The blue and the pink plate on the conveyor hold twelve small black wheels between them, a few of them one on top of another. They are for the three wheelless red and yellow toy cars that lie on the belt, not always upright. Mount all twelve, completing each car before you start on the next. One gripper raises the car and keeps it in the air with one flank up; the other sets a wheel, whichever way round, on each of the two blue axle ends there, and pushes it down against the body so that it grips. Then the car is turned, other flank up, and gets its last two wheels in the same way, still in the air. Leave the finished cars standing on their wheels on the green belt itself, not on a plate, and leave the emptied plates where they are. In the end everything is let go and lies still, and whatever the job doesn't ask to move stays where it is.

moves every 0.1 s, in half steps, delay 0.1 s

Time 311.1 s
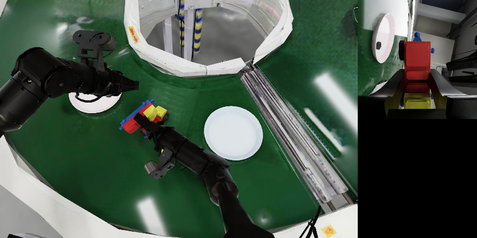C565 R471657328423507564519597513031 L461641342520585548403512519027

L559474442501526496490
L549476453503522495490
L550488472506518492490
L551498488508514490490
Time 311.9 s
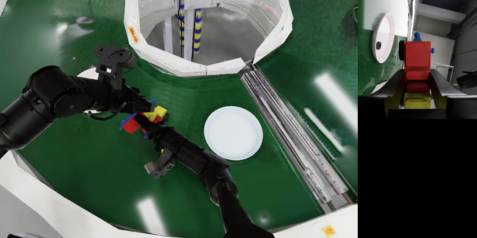C565 R471657328423507564519597513031 L473640332530583547407514535027

L520514511502502493490
L520516511
L517514510
L511506509499500496490
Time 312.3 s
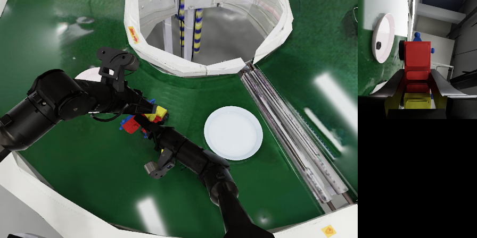C565 R471657328423507564519597513031 L474642332530583547407514535027

L505500509499500498490
L504498507
L505496509
L507496509
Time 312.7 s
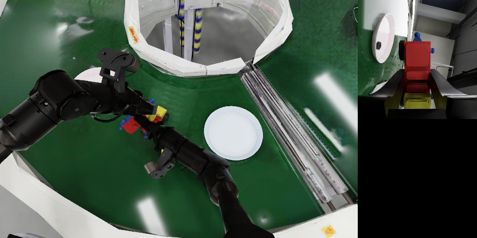C565 R471657328423507564519597513031 L474643332530583546407513535027

L508496508
L508496508
L508494508
L508494508
L508494508
L507494509
L507494509
L508496508
L508498506
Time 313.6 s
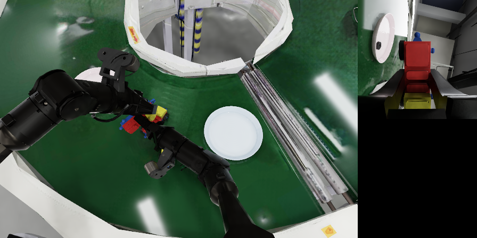C565 R471657328423507564519597513031 L474643332530583547407513535027

L508498506
L508500506
L508500506
L508500506
L508500506
L508500506
L507498504
L505496505
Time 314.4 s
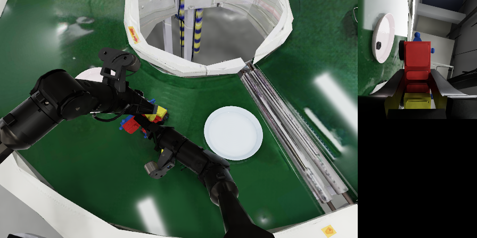C565 R471657328423507564519597513031 L475643332530583546407514535027

L503496503
L503496503
L503496503
L502496501
L502496501
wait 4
L501504504
L501510504498500501490
L501512502
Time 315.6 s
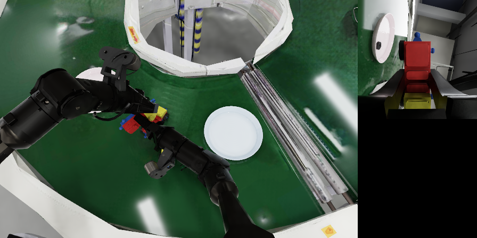C565 R471657328423507564519597513031 L475643333531583547408515536027

L501516502
L501518502497500503490
L500514500
L498512501
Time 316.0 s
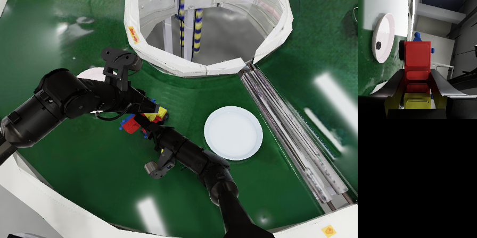C565 R471657328423507564519597513031 L476645333530584546408514535027

L498506501
L498504499
L498504499
L498504499
L499504498
L498504499
L499504498
L498504499
L499504498
hold
L499504498
L498504499
L499504498
L499504498
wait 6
